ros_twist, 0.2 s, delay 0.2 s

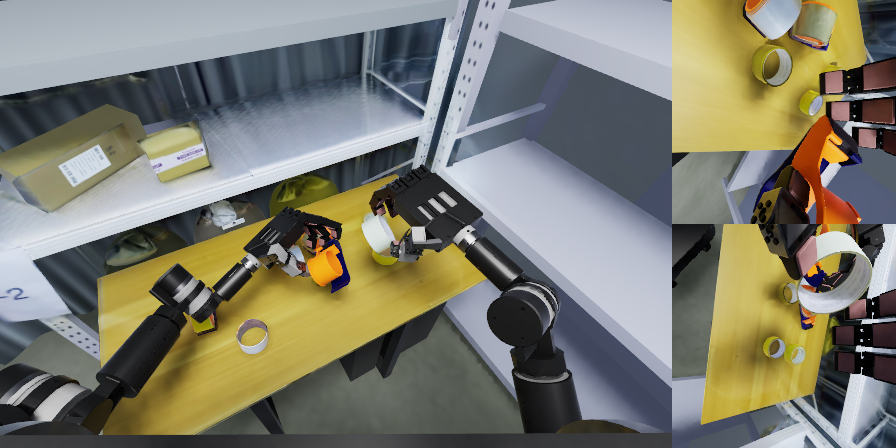R 586 -146 374, 11 90 -42, 97 -19 -16, 67, tips -33 89 161, -7 169 193, -23 182 160, -22 200 131. L 621 29 230, -20 -97 15, -89 25 38, 55, tips -34 -94 157, 6 -180 186, -28 -181 147, -34 -184 108. Base. Camera 113 -3 932, 67 -1 -75, -1 -100 1

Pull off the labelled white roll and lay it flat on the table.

right_twist: {linear: {x: 0.000, y: 0.000, z: 0.000}, angular: {x: 0.00, y: 0.00, z: 0.00}}
right_gripper: {position: 0.066}
right_thumb: {thumb_x: 0.000, thumb_y: 0.000, thumb_z: 0.000}
right_index: {index_x: 0.000, index_y: 0.000, index_z: 0.000}
right_middle: {middle_x: 0.000, middle_y: 0.000, middle_z: 0.000}
right_ring: {ring_x: 0.000, ring_y: 0.000, ring_z: 0.000}
left_twist: {linear: {x: 0.019, y: 0.176, z: 0.133}, angular: {x: 0.00, y: 0.00, z: 0.00}}
left_gripper: {position: 0.053}
left_thumb: {thumb_x: 0.000, thumb_y: 0.000, thumb_z: 0.000}
left_index: {index_x: 0.000, index_y: 0.000, index_z: 0.000}
left_middle: {middle_x: 0.000, middle_y: 0.000, middle_z: 0.000}
left_ring: {ring_x: 0.000, ring_y: 0.000, ring_z: 0.000}
cmd_vel: {linear: {x: 0.000, y: 0.000}, angular: {z: 0.00}}
